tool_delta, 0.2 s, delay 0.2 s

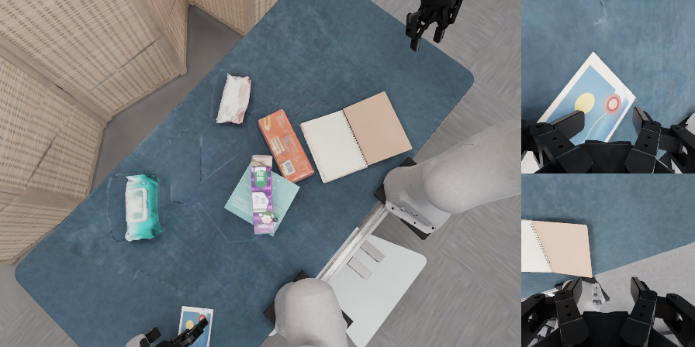R 442 723 499, 19 86 -47, 93 0 37, 59. L -192 937 -279, 45 83 33, 68 -56 47, 60. Camera 956, -1 98 19, 100 1 0

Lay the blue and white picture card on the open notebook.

R500500500500500500501 L434510497502497501501
